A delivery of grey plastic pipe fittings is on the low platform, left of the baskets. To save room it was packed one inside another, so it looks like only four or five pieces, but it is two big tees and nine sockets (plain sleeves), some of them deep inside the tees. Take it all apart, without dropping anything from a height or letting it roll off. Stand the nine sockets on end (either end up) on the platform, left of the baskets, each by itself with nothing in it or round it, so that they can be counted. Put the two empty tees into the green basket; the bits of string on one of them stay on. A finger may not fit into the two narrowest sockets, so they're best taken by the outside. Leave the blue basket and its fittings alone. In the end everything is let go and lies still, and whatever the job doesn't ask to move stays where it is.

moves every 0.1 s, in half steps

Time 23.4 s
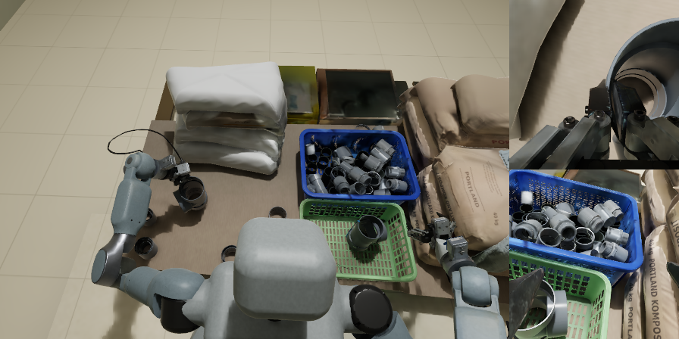C558 R644738353504551586596473511102e615694202 L429786416544585528528516405005e393735307

L456518548471496484495
L470518538478496487495
L481514530483496490495
L485488516490498494495e496460532
L492462508e480456509
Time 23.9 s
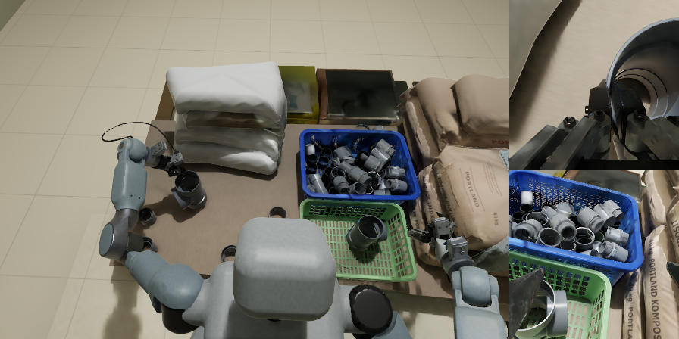C558 R644738353504551586596473511102e615694202 L424786423552584516530499405005e396727323

L490442502
L498432500
L501424504
L499424502
L498456500
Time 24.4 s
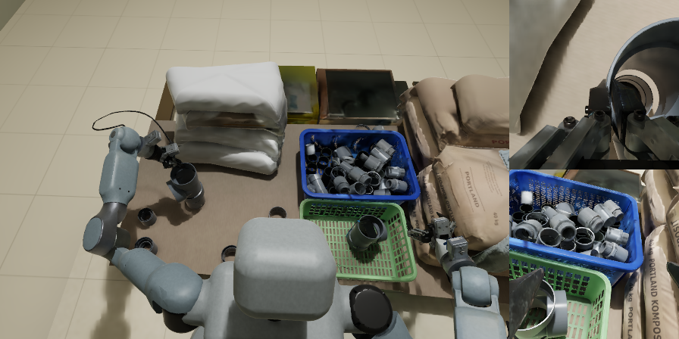C558 R644738353504551586596473511102e615694202 L424770423551584516531499405005e390716323

L498484500
hold
hold
hold
hold
hold
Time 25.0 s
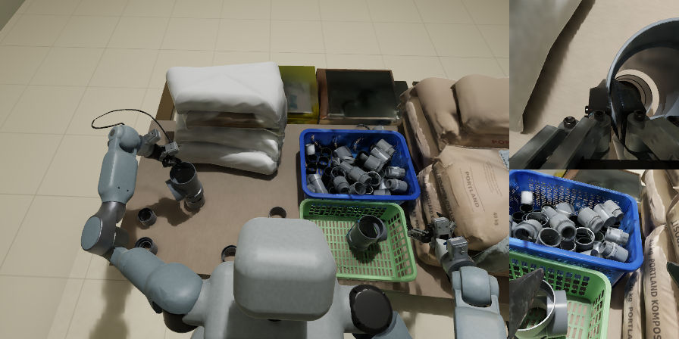C558 R644738353504551586596473511102e615694202 L424770423551585516530500405005e390715323

hold
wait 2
L523492494500496500495
L547486488
L582476475502494501495
L603472468502492501495e476486469
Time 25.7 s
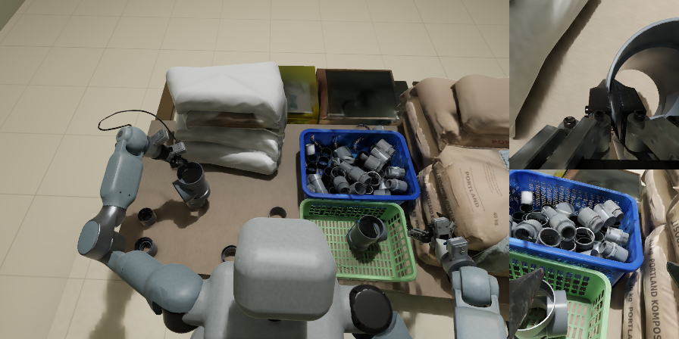C558 R644738353504551586596473511102e615694202 L434766420550584519537499407005e387714319

L616468461502494501495e479482474
L613474457500494502495
L617472458500494500495
L615470459500494502495
L605472457500488506495e482276517
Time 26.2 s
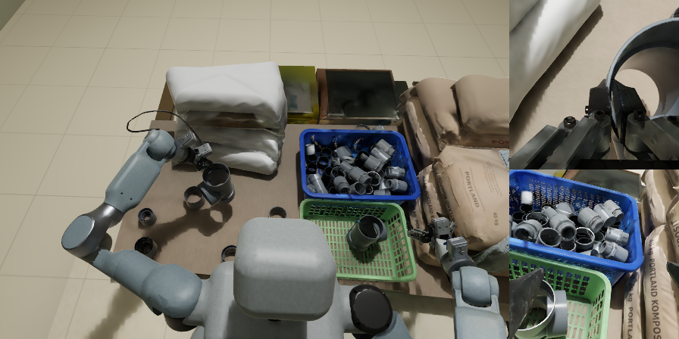C558 R644738353504551586596473511102e615694202 L462758414551583523540500408005e383700318

L614476445498482507495e506270523
L620480435496478507495e526284529
L621482431494474510495e544306534
L616484430495476512495e555340540
L612488435497480511495e561386545
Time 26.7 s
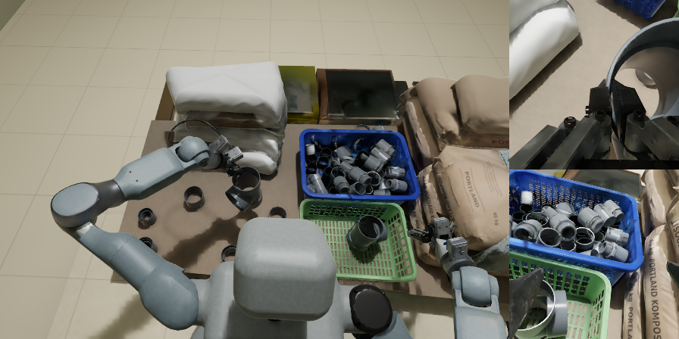C558 R644738353504551586596473511102e615694202 L491752403547584528553498415005e390667327

L610490444500488508495e560434549
L612490453501492504495
L614488459502494501495
L620488460502494500495
L617492458500492500495
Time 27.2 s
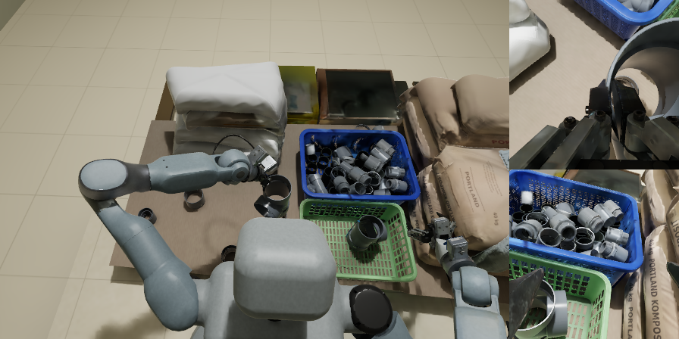C558 R644738353504551586596473511102e615694202 L520749392541585532562499422005e408656341

L618494460502492500495e606460554
L618496462502492500495e614464550
L613496464502492501495
L615496467502490500495
L617496467502490500495
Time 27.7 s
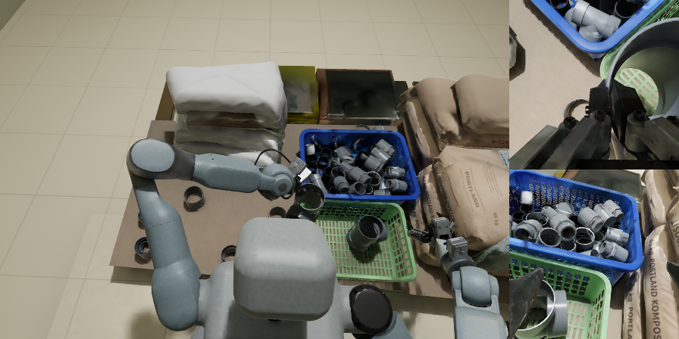C558 R644738353504551586596473511102e615694202 L548749382537586536570500428005e436651353

L617498467502490500495e610542543
L617500467501490498495e604568544
L603538468497492497495
L584570475498494499495
L541602492e545622530
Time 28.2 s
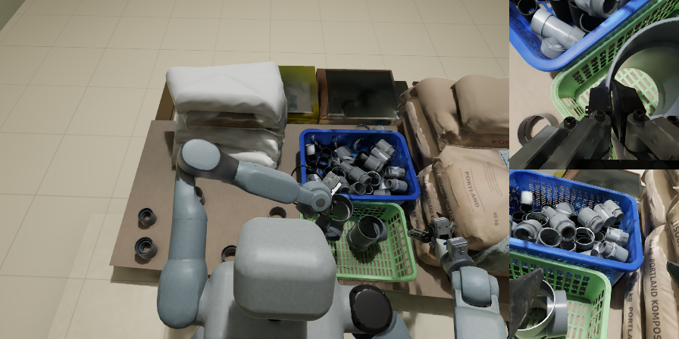C558 R644738353504551586596473511102e615694202 L572758375535585539574501433005e461664361

L512616499e509646529
L500622494
L502608493
L500584500e496592501
L498564500e489594499
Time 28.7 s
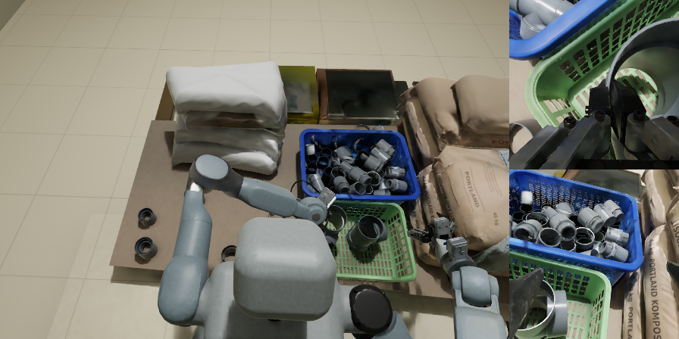C558 R644738353504551586596473511102e615694202 L572783375534586539574501433005e462690364

L501544496
L505528497
L505522503e494544493
L502522501e490552492
L502514500500498498535
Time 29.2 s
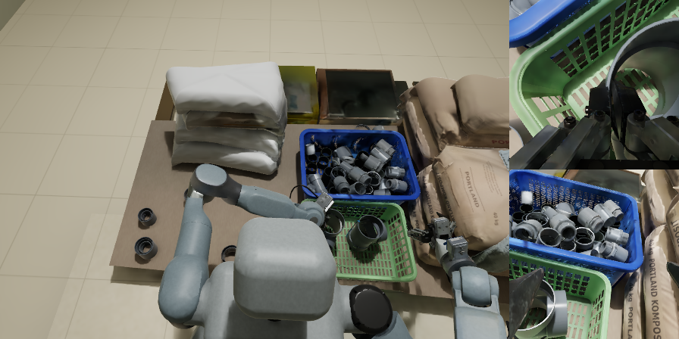C558 R644738353504551586596473511102e615694202 L572791375534586538574500433008e461701363

L504502501501498498535
L502498501501500498528
L502500500500500500510
hold
hold
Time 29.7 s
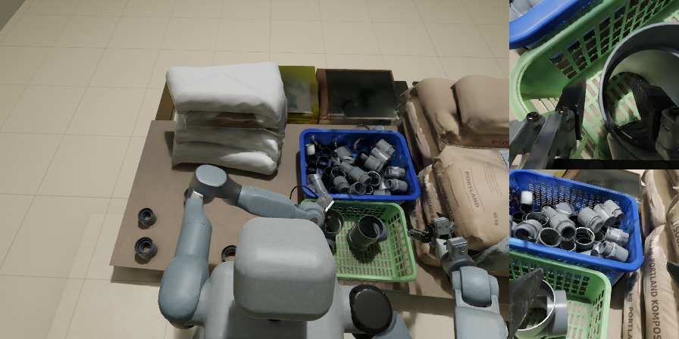C558 R644738353504551586596473511102e615694202 L573790375535585539575500434039e460702363

hold
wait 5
L495480495
L491458490
L470448479496498499540e461504500
L448450472492494500540e443512496
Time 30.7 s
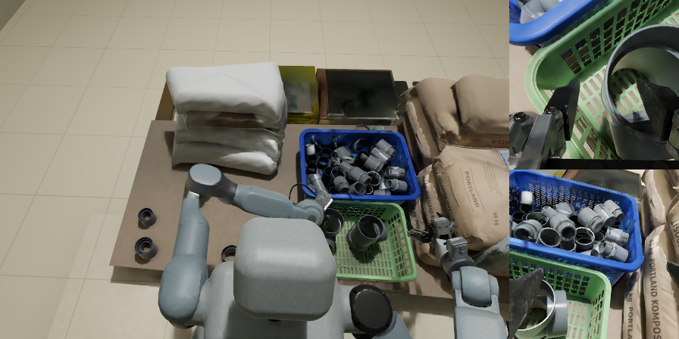C558 R644738353504551586596473511102e615694202 L568783373533586538576500435059e456702363

L422484460484486502540
L410508454482484502532
L398524455480484503521
L398522455482484502510
L398520455483482504500
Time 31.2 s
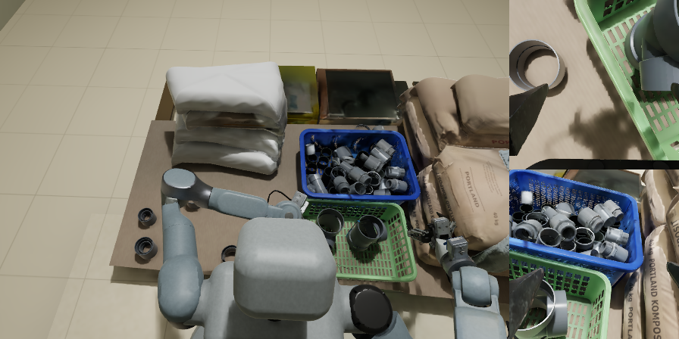C558 R644738353504551586596473511102e615694202 L544785364525592529586493449100e436704359

L399522451481482505500
L398524455483482504500
L396524456483482506500
L395524452484482508500
L398524455484480508500
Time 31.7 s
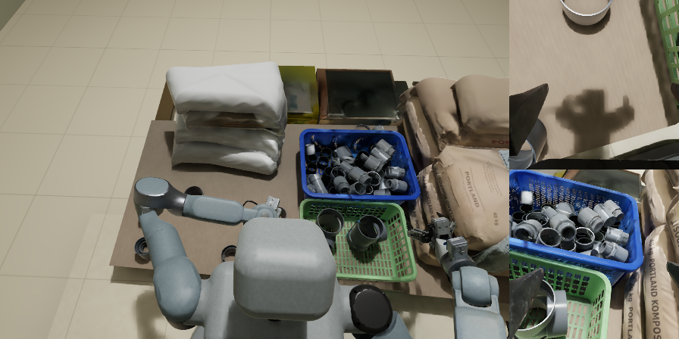C558 R644738353504551586596473511102e615694202 L518791354516597519594491466100e417705351

L396524454484480508500
L396524456484480508500
L396524454484480508500
L396524454485480508500
L398524453486480510500
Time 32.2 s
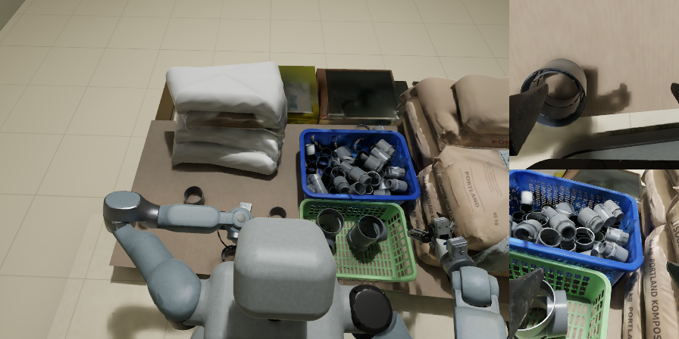C558 R644738353504551586596473511102e615694202 L492797345506599508599495484100e399703338

L402522454486480510500
L421526464487484507500
L436530468489488507500
L466532480495494503500
L485532491
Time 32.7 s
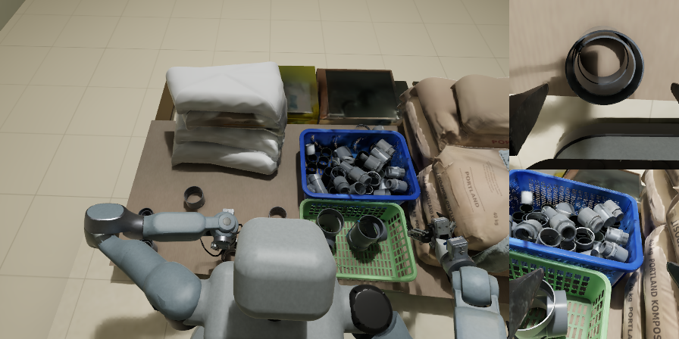C558 R644738353504551586596473511102e615694202 L477803339501600501600499495100e390702328

L497520495
L497508497e503496505
hold
hold
hold
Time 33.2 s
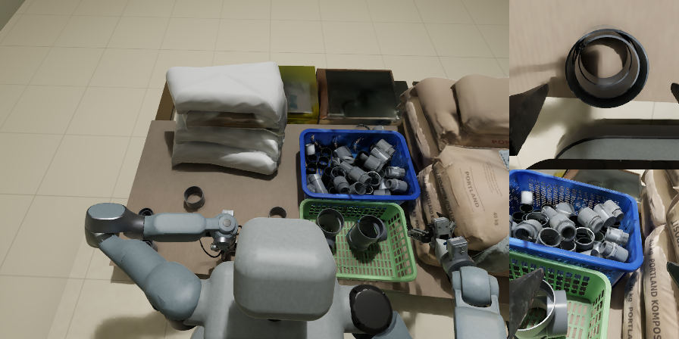C558 R644738353504551586596473511102e615694202 L477805338501600501600500495100e390703329

hold
L500528494
L500554492
L495566489
L497562495
L497552497
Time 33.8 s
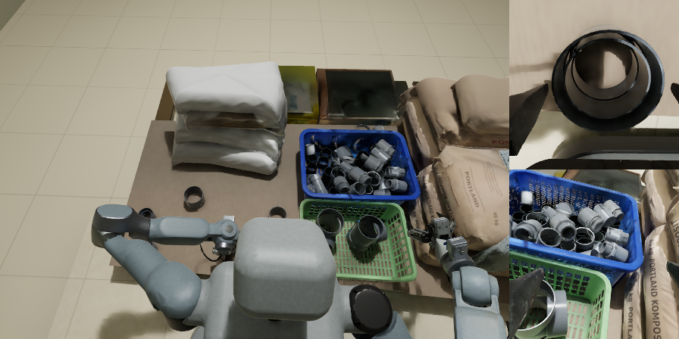C558 R644738353504551586596473511102e615694202 L477817338501600501600499495100e392707330

L497544497
L497526497498500500460
L498510499498500500460
L498502500500500500460
L500500498500500500460
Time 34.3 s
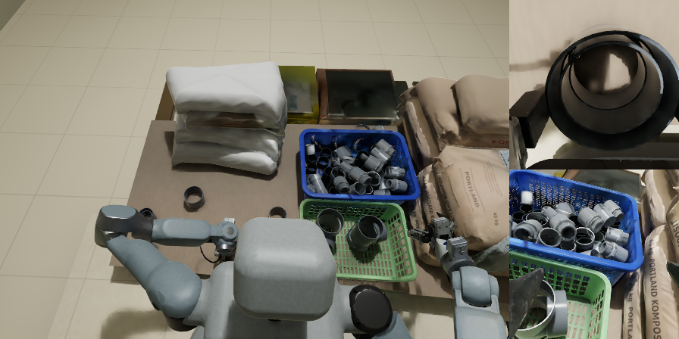C558 R644738353504551586596473511102e615694202 L477822337501600500600499495085e393709330

L500500498500500500460
L500500498500500500460
L500482500
L500462500
L503438503
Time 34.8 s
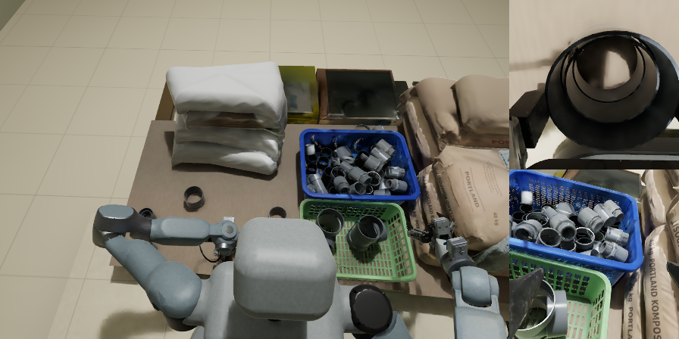C558 R644738353504551586596473511102e615694202 L476819337500600500600500496085e392708330

L503426503e484480485
L505422505e484478485
L507422504
L506450507
L504480507
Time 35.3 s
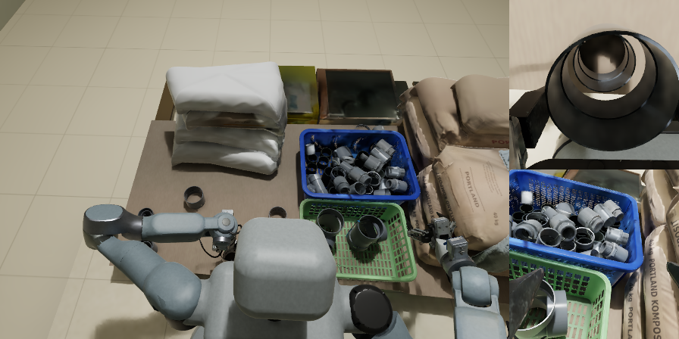C558 R644738353504551586596473511102e615694202 L476802337501600500600499496085e388702327

hold
hold
L478496510
L455496517
L421498532
L401500541
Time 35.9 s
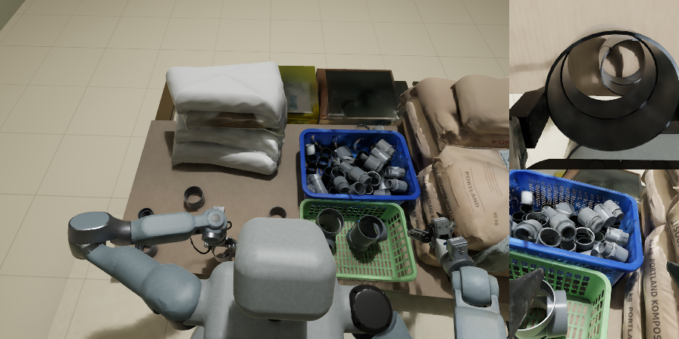C558 R644738353504551586596473511102e615694202 L466802341501600500600499494085e382698318

L388508547
L388516547
L410544535
L432568525
L462572505
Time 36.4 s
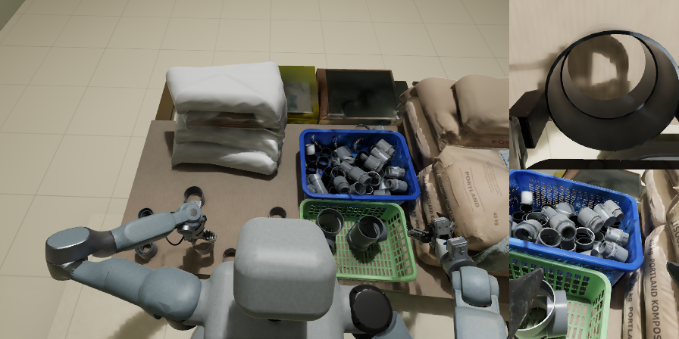C558 R644738353504551586596473511102e615694202 L445811350501600501600499495085e376695305

L479562499
L495544497e507522511
L495532497e504518507
L498524500
L499522502
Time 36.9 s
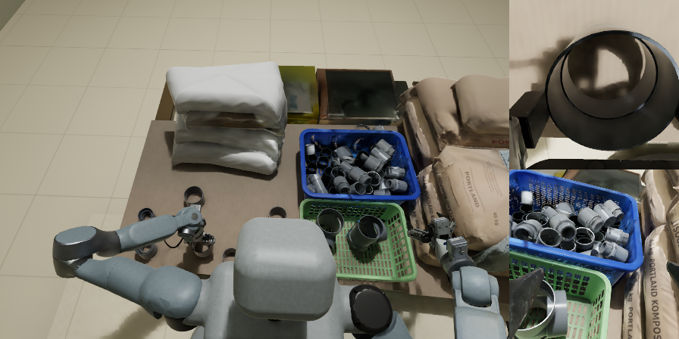C558 R644738353504551586596473511102e615694202 L443820350501600501600499495085e377698307

L498516499500500502516
L498508499500500502516
L500502498500500500514
L500502498500500500505
hold
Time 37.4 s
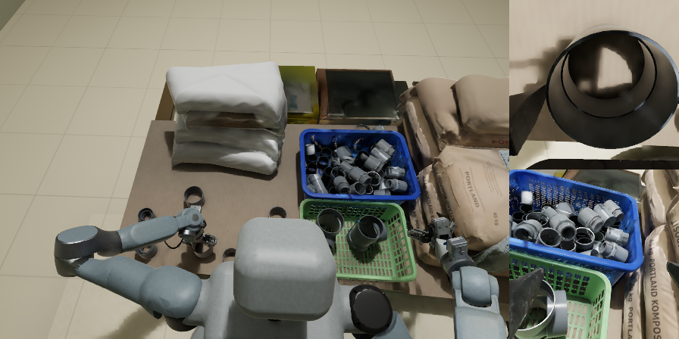C558 R644738353504551586596473511102e615694202 L443821350500600501600500495100e377698307

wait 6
L500476500
L500452500
L485428506502494500500
L468418506504486501500
L429442503509472504500
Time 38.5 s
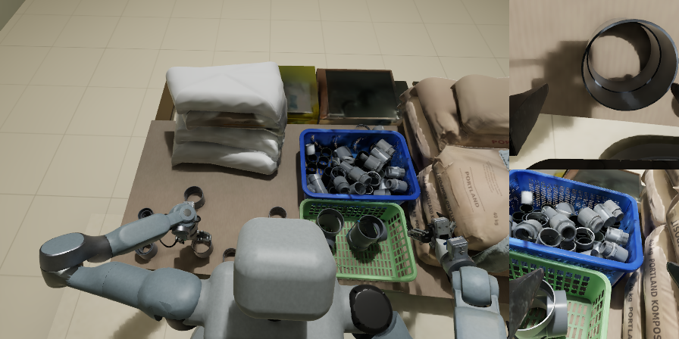C558 R644738353504551586596473511102e615694202 L439810349499600501600501501100e375694300

L403468500512462505500
L385484492510458506500
L387484493510458506500
L382484497512456505500
L384484496513456503500
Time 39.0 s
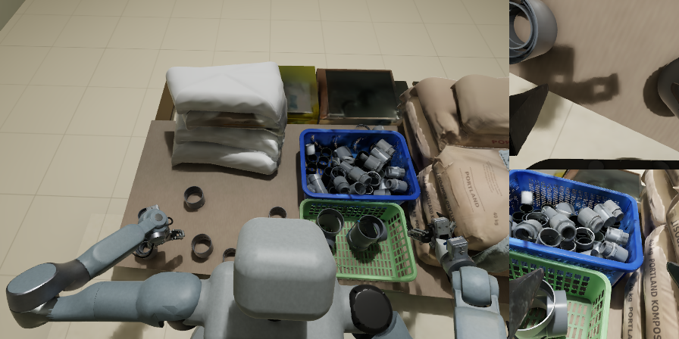C558 R644738353504551586596473511102e615694202 L409804348492599509592504540100e371685276

L381484495513456503500
L384484496513456503500e507454447
L401494498513464503500e507458469
L415502497509474504500
L450518498504486501500
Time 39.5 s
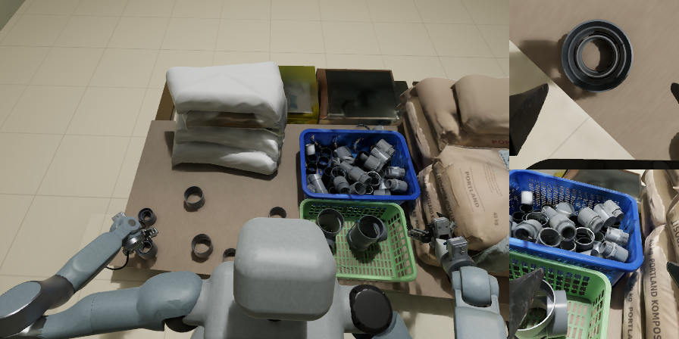C558 R644738353504551586596473511102e615694202 L385803347486598516575500566100e372677265

L476528502500494500500
L494520501
L499506502
hold
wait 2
L496528501
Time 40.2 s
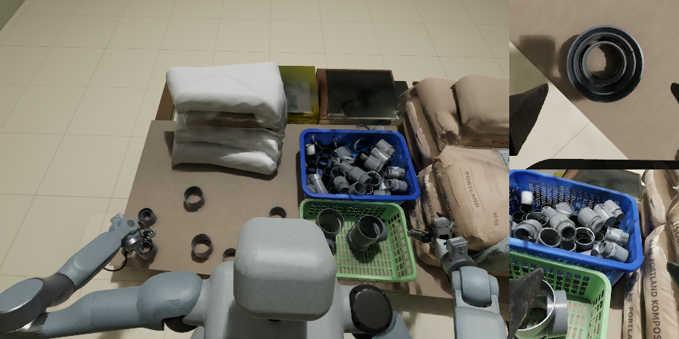C558 R644738353504551586596473511102e615694202 L383806348486598516574500567100e372678267

L492556502
L489568499
L486562501
L487552505
L489544505
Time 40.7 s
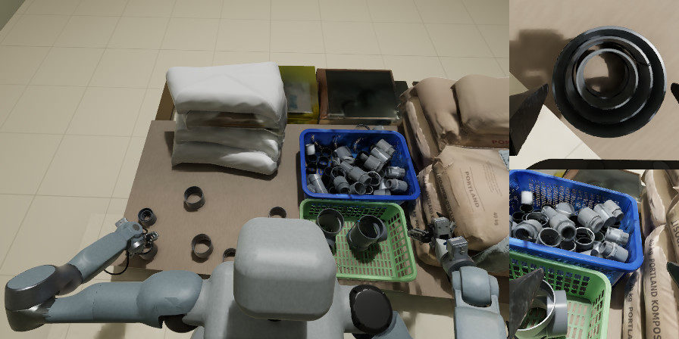C558 R644738353504551586596473511102e615694202 L381821349486598516574500567100e371683276

L492524502500498500460
L496508499500498500460
L498502499500500500460
L500500498500500500460
L500500500500500500460
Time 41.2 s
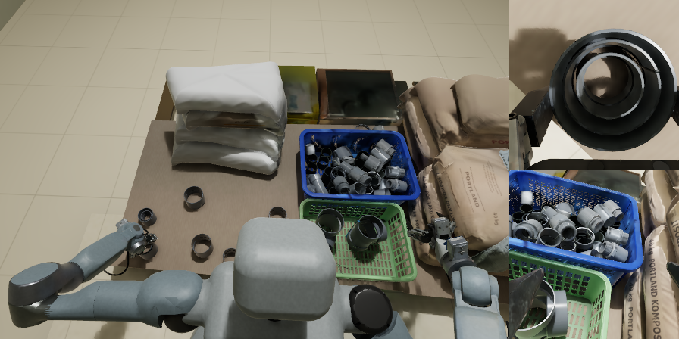C558 R644738353504551586596473511102e615694202 L381823350486598516574500567081e371684278

L500500500500500500460
L500482498
L500464498
L501442506
L506432509
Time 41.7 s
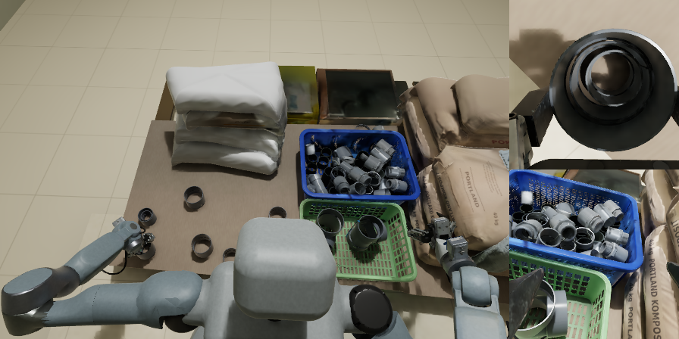C558 R644738353504551586596473511102e615694202 L380815348485598515574501567081e371681273

L505428511
L506426509e506466467
L505454511e504474484
L503484505
L504498501
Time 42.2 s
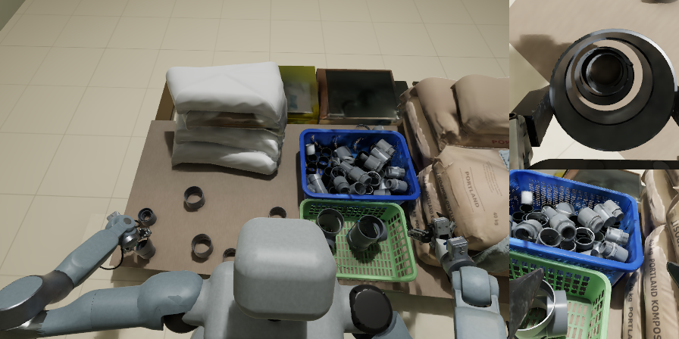C558 R644738353504551586596473511102e615694202 L380805349485598516574500567081e372676268

L505498503
L503498503
L505498503
hold
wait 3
L516500515
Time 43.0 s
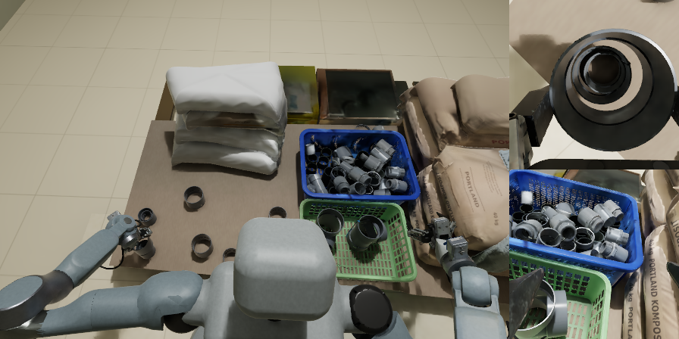C558 R644738353504551586596473511102e615694202 L381804349486598516574500567081e372676268

L532500529
L559498555
L571498571
L582508581
L577518578
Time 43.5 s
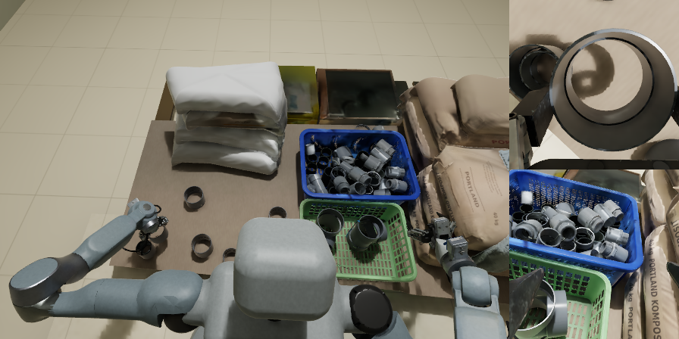C558 R644738353504551586596473511102e615694202 L395805362486598515574500567081e371686280

L555542556
L537560540
L510560514
L500550502
L491538498
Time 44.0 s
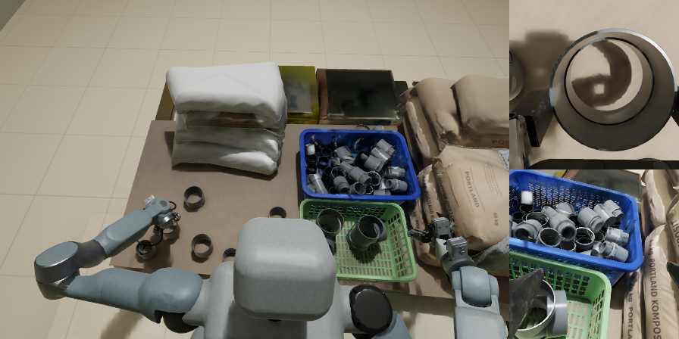C558 R644738353504551586596473511102e615694202 L405818371486598516574499567081e373696294

L495530497e502520501
L493524498e501518498
L495522497
L496512499500500500520
L494504501500500500520
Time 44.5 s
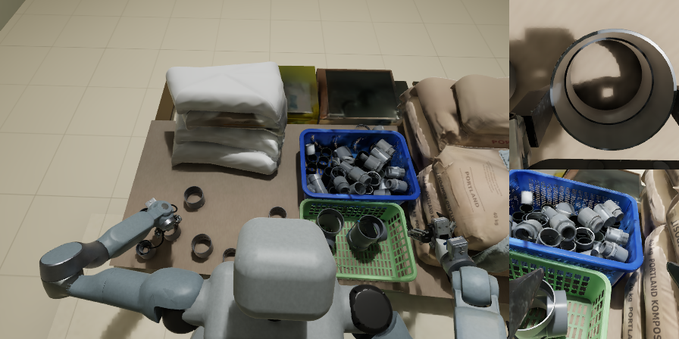C558 R644738353504551586596473511102e615694202 L405822371486598516574500567088e374699295

L494502501500500502518
L496502501502500501506
hold
L497502497
hold
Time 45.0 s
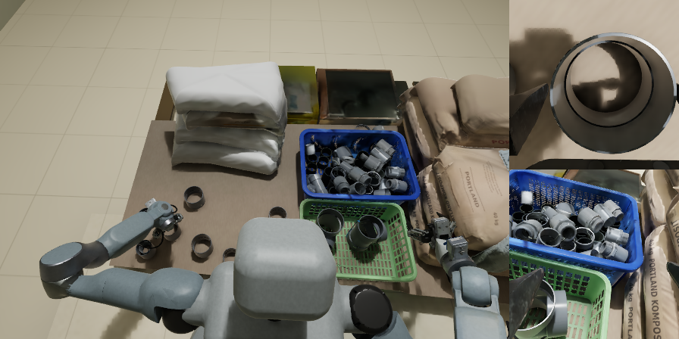C558 R644738353504551586596473511102e615694202 L404823371486598517574499567100e374698294

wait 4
L501476498
L503454497
L500428492500494498500
L496414484500488498500
L467438461502472500500
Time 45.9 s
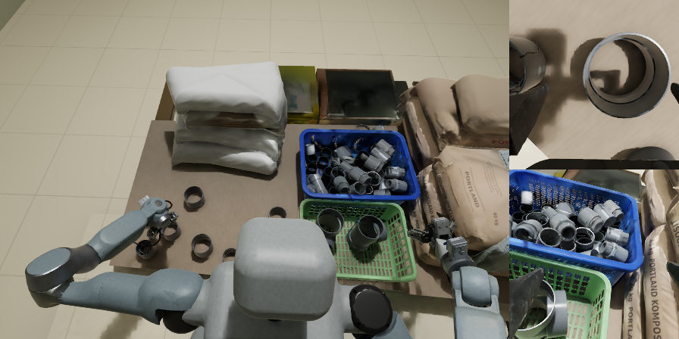C558 R644738353504551586596473511102e615694202 L401809367485598514568500573100e372692288

L448472441502456500500
L431492422500450500500
L433492422500452500500
L443500436498462500500
L455510453500470500500
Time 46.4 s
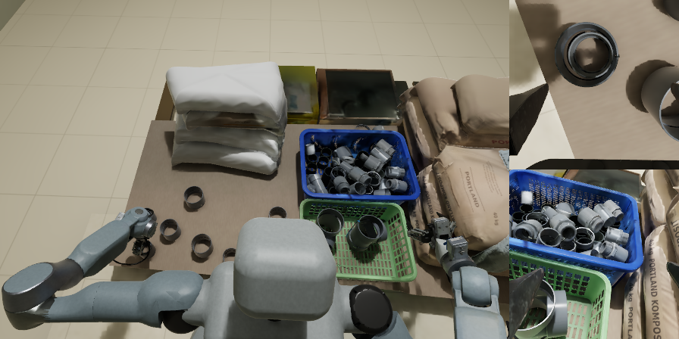C558 R644738353504551586596473511102e615694202 L386807351480598508535499594100e371682276

L473522476500484500500
L483528490
L498520500
L498506499
hold
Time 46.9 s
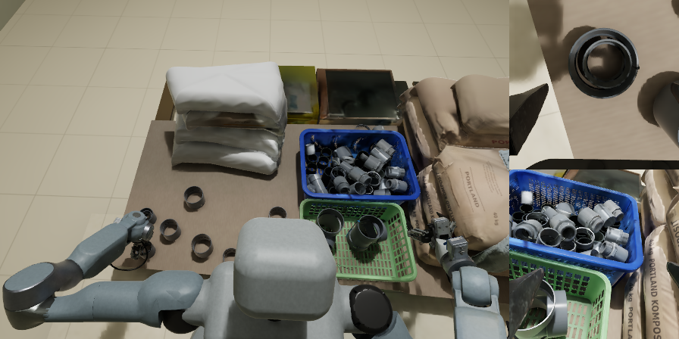C558 R644738353504551586596473511102e615694202 L383811349480598507531500595100e371682277

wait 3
L494526500
L489552497
L486564493
L484560496
L485550500
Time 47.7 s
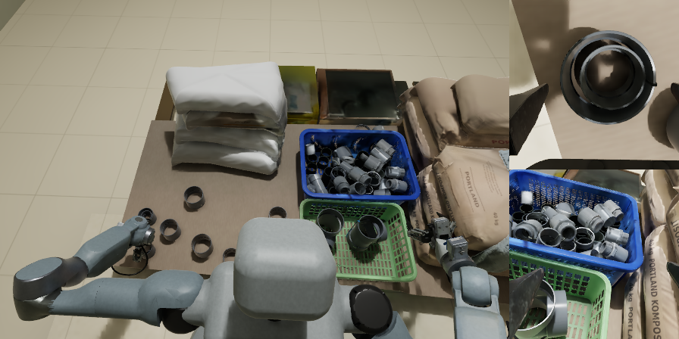C558 R644738353504551586596473511102e615694202 L381823349480598507531499595100e371686281

L487544499
L492524500500498500460
L496508499500498500460
L498500500500500500460
L500500500500500500460
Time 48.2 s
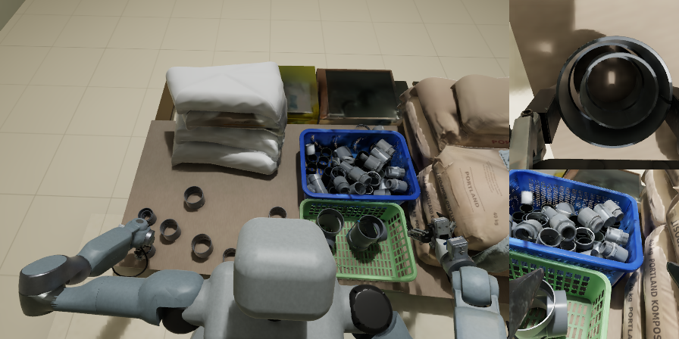C558 R644738353504551586596473511102e615694202 L380827349480598507531499595069e371689284

L498500500500500500460
L498500500500500500460
L500500500500500500460
L500484500
L500468500
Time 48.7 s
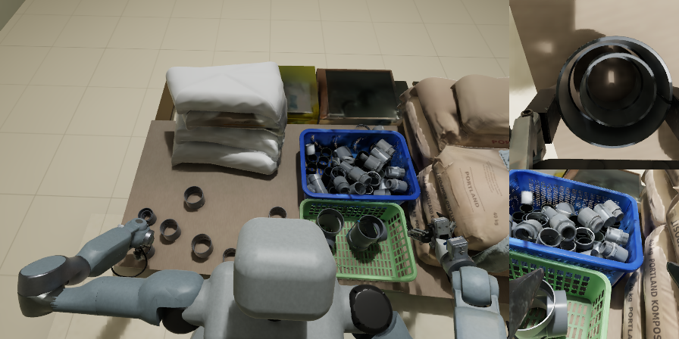C558 R644738353504551586596473511102e615694202 L379825348480598507530500595069e371687282

L503450505
L508442506
L506438507
L506438507
L508462508
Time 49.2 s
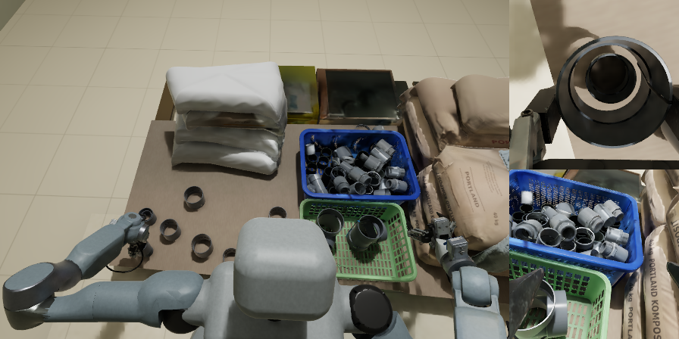C558 R644738353504551586596473511102e615694202 L379812348480598507530500595069e371681276

L508486508
L507498502
L505498503
L505498503
L505498503
L504498501
hold
